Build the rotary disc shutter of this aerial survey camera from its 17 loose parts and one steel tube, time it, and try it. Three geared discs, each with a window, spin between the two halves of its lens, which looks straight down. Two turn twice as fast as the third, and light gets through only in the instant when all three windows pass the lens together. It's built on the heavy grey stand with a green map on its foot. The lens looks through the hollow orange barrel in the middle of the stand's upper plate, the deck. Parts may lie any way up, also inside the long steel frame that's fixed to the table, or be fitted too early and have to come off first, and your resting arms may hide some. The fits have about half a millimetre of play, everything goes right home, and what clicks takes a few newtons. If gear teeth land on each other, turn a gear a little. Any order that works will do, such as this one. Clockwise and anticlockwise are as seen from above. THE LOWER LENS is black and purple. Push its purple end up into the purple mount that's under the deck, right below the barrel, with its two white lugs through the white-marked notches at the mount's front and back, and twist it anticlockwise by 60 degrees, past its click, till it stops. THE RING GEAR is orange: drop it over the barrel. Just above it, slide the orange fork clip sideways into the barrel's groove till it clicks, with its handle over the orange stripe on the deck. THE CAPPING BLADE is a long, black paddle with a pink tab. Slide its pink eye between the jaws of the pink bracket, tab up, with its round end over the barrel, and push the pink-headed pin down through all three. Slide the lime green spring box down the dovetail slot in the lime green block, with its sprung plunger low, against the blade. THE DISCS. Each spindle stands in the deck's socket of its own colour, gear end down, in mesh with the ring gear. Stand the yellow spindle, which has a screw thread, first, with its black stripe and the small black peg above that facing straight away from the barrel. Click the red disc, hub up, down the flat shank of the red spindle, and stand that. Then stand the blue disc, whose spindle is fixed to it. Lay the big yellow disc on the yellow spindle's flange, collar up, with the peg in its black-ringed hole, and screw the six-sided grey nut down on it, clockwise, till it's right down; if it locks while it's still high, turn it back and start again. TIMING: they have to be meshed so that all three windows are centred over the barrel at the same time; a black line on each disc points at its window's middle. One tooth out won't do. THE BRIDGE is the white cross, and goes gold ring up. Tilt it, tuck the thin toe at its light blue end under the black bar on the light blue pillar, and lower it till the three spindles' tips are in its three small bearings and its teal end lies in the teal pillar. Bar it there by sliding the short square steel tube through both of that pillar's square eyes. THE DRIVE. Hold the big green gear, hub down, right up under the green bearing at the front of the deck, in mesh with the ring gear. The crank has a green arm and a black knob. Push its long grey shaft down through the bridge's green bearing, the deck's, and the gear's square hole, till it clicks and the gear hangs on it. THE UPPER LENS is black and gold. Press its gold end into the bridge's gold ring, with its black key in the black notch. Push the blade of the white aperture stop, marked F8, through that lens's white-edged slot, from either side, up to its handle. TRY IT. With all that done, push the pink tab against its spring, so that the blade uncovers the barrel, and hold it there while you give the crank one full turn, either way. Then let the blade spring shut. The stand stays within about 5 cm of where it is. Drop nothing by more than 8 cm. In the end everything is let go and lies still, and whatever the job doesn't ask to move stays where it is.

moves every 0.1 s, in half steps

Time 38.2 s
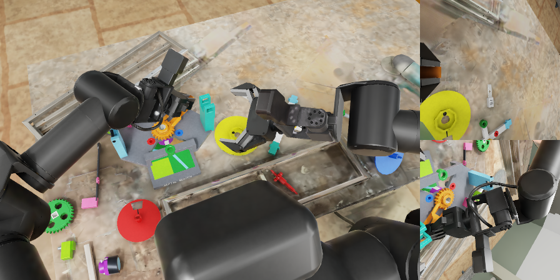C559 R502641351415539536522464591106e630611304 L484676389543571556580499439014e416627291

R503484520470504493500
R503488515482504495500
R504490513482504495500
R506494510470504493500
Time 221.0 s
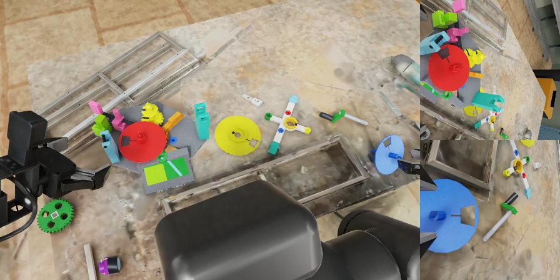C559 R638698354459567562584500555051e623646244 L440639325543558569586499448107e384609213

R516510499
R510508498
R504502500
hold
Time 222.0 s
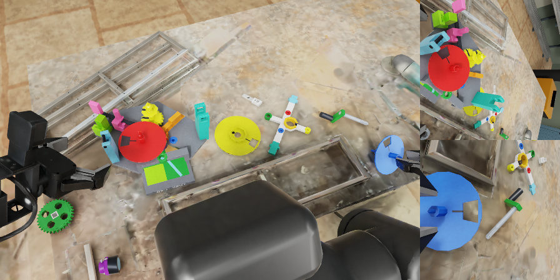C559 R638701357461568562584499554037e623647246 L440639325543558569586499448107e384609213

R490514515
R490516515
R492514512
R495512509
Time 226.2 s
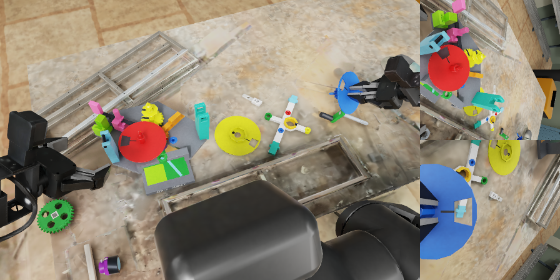C559 R598674396440564547533467588015e631636284 L440639325543558569585499448107e384609213

R441470528508476493490
R441468526511476492490
R442470521509478491490
R437470521508476493490
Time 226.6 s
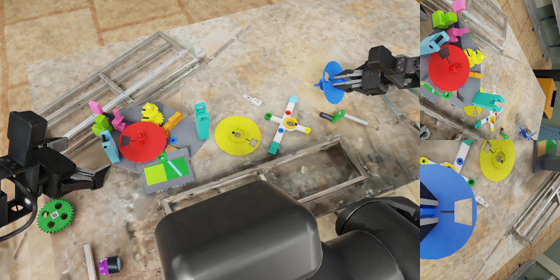C559 R586668401436565540516460590015e631630293 L440639325543558569585499448107e384609213

R440470521508476493490
R442472517509478491490e493462544
R436472514509476491490e490448545
R440472512508478493490
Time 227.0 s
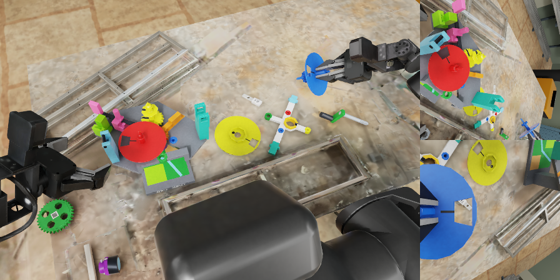C559 R572663403433566533498454589015e629622302 L440639325543558569585499448107e384609213

R444474509509478491490
R440476507509476491490e474550534
R432470510510476494490e466576534
R424456512512476499490
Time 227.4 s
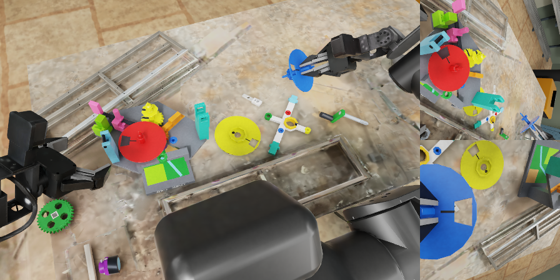C559 R561660404433570525480451585015e624626310 L440639325543558569585499448107e384609213

R429460506512474495490
R435470504511478497490
R436472501511478497490
R432474496510476494490
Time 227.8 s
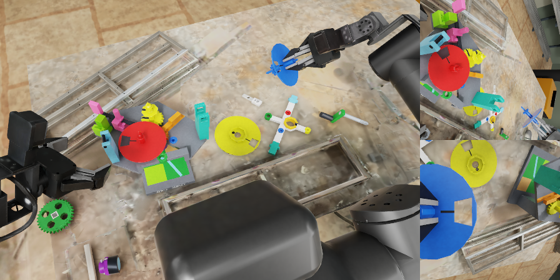C559 R548655404433572518463447576015e617632317 L440639325543558569585499448107e384609213

R439476496508478493490
R438476493508476493490
R433478490510474494490
R439480491509478496490
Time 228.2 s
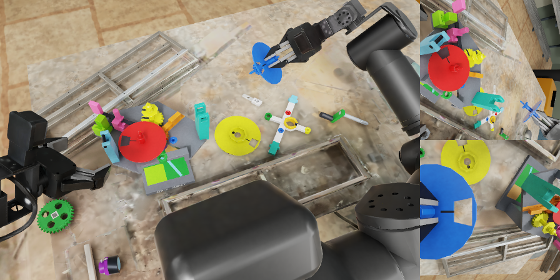C559 R536652402434575511448445565015e608634324 L440639325543558569585499448107e384609213

R443482488508478493490
R436482485509474491490
R444482487508478493490
R446484483508478493490
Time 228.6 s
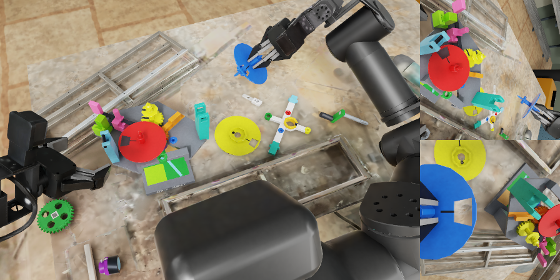C559 R524649398438578504435445553015e600634330 L440639325543558569585499448107e384609213

R440484480511474492490
R447488481508478493490
R449488480508478493490e472478524
R441488474509472491490e467472525
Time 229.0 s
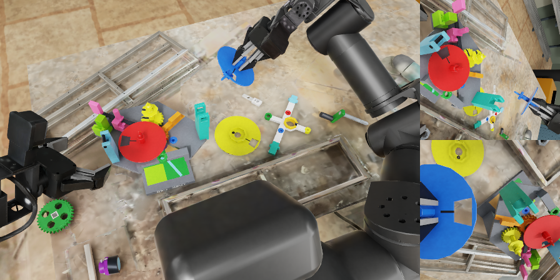C559 R514647394443582499424447537015e593632335 L440639325543558569585499448107e384609213

R452490480508478493490
R451490477508478493490
R448492471510474489490
R452492475508478493490e473474517
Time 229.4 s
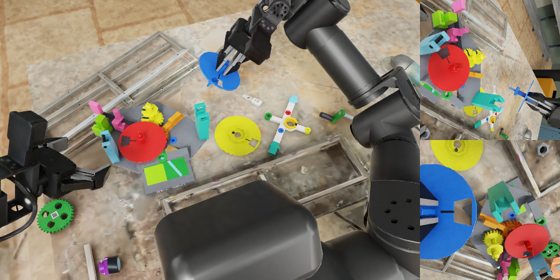C559 R503646388448585494416450519015e585629339 L440639325543558569585499448107e384609213

R457494475508478493490e476468517
R453494469511474488490
R457494473508480493490
R457494473508478493490
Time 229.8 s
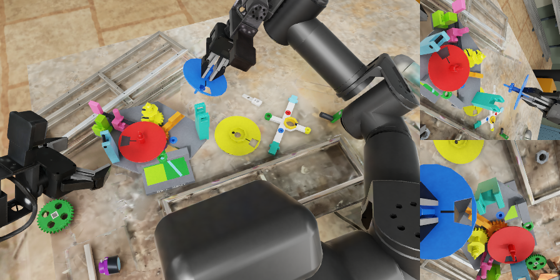C559 R495646383455589492411455503015e579625342 L440639325543558569585499448107e384609213

R454496467511472488490e460462516
R459496470508478493490e476458512
R466496474509480491490
R458498464511472488490
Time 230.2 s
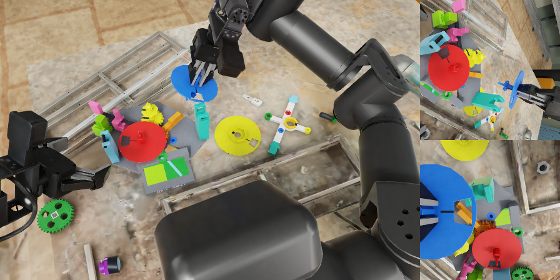C559 R487646377463593491409462484015e572619344 L440639325543558569585499448107e384609213

R464498470508480493490
R466498469508480493490e475464505
R459500461513472489490e461454505
R452502453515466485490
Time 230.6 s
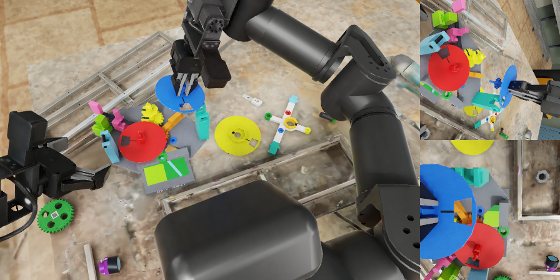C559 R479646369472596492411471465015e564613345 L440639325543558569585499448107e384609213

R453506451515466485490
R465520455514470482490
R475530462512476481490e457466496
R487526477507484486490e474460498
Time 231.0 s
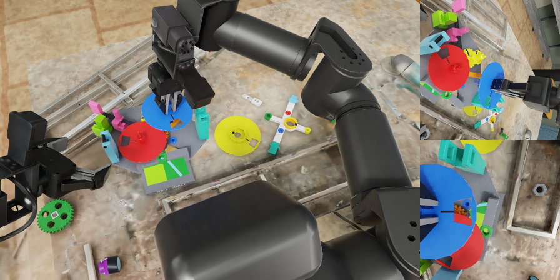C559 R473651360484599495417484446015e553610345 L440639325543558569585499448107e384609213

R502522492507492486490
R505524494504496488490
R505526494503496490490
R504522493503496490490e490472497
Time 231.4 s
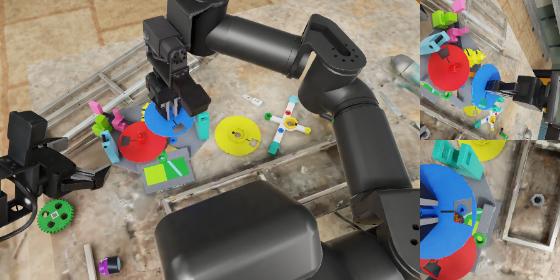C559 R473655359492600497418492443015e551607345 L440639325543558569585499448107e384609213

R504520493502496492490e490464497
R504512500504498493490
R503512499503498495490
R502512496501498494490
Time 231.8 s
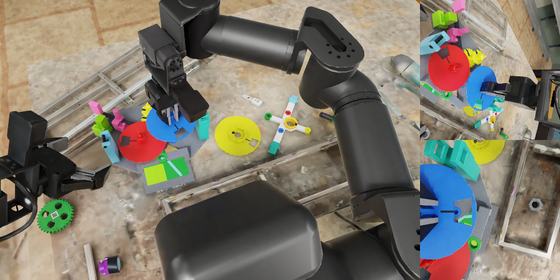C559 R474658358497600499419497441015e549603344 L440639325543558569585499448107e384609213

R504514497502498492490e488480496
R502510496e493476496
hold
hold
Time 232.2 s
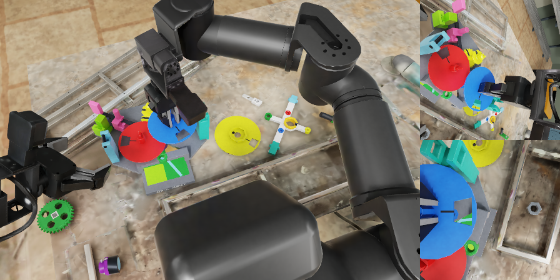C559 R475660358500600500420500441015e548601344 L440639325543558569585499448107e384609213

hold
hold
R496500498501498503490
R495502497
R496506498
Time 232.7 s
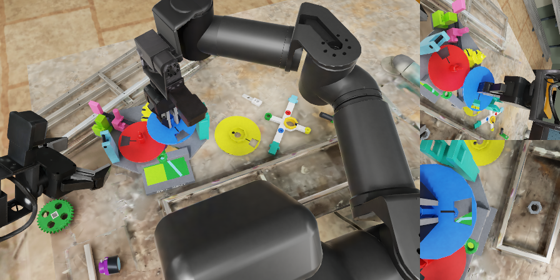C559 R474660357499600500420499440015e548601344 L440639325543558569585499448107e384609213

R496510498
R496514498
R496514500
R496514500e496496498
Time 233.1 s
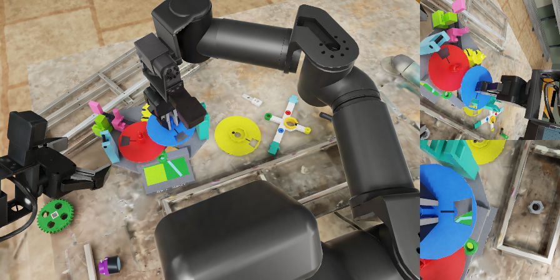C559 R474662357499600500420499440015e548602344 L440639325543558569585499448107e384609213

R497514501e498496499
R501514503
R499514502
R498516499
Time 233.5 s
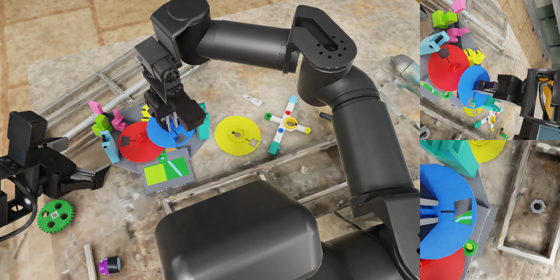C559 R473665357499600500420499440015e547602344 L440639325543558569585499448107e384609213

R498516499
R498512499
R500506500
hold
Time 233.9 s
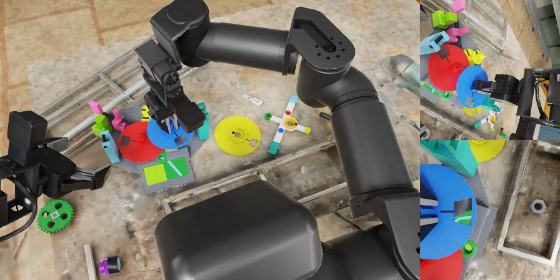C559 R473666357499600500420499440015e547602344 L440639325543558569585499448107e384609213

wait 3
R498508499
R498512499
R498512499
R498512499
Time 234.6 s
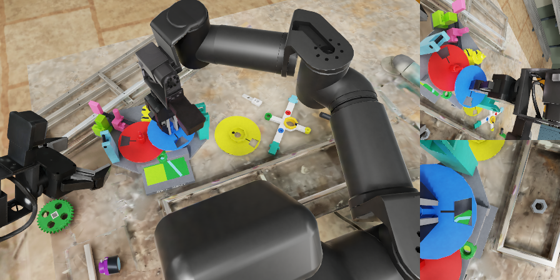C559 R473668357499600500420499440015e547603344 L440639325543558569585499448107e384609213

R498514499
R498514499
R498508499
hold
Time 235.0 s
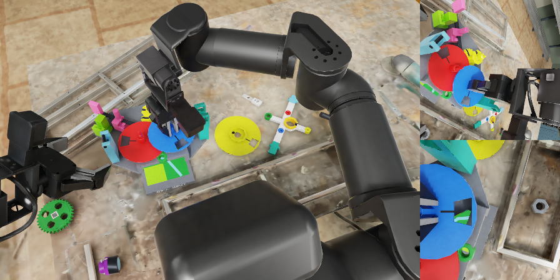C559 R473670357499600500420499440015e547604344 L440639325543558569585499448107e384609213

hold
hold
R500500500502500501516
R500500500502500501516
R501498498500500500513
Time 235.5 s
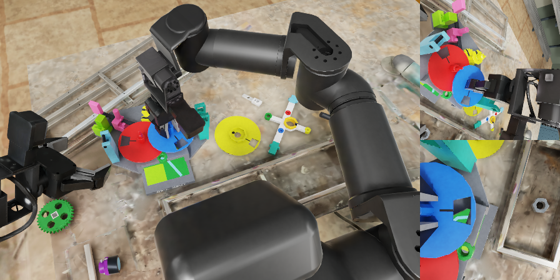C559 R473670357498600501420499440027e547604344 L440639325543558569585499448107e384609213

hold
hold
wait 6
R500478500
R500456500
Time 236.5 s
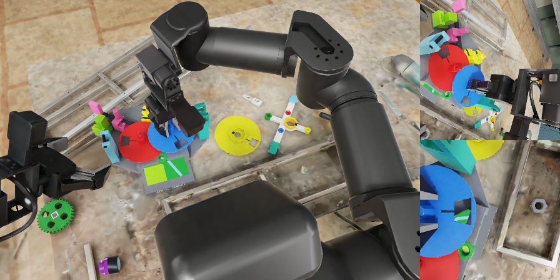C559 R473667357499600500420499440029e547603344 L440639325543558569585499448107e384609213

R499444502
R499444502
R512446515497516501500
R525448526494532503500
